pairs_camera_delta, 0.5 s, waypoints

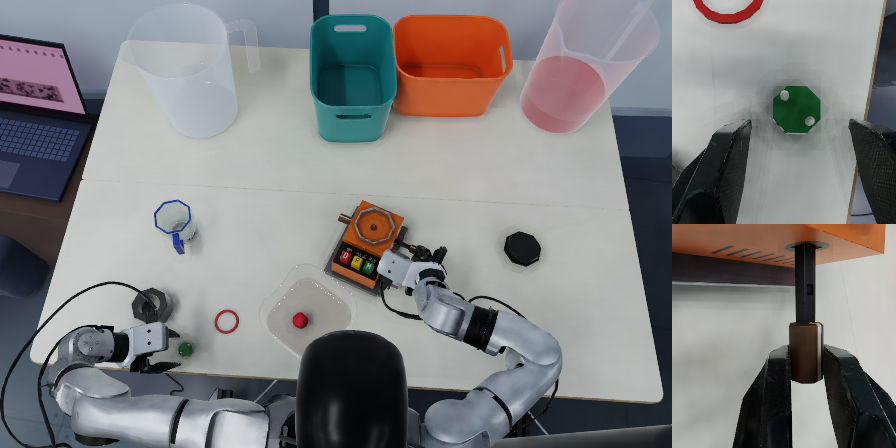R 160 56 995, -4 -42 90, 32 -86 -39, 15. L -298 233 948, 62 22 75, 16 90 -40, 49. Camera 990, 1 -41 -91

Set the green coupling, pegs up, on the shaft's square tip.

R: position x=-6 y=-3 z=+1 rotation rx=+0.0 ry=-0.3 rz=+0.1 grip=-15 | L: position x=+9 y=+4 z=+13 rotation rx=-0.2 ry=+0.6 rz=+0.1 grip=+1
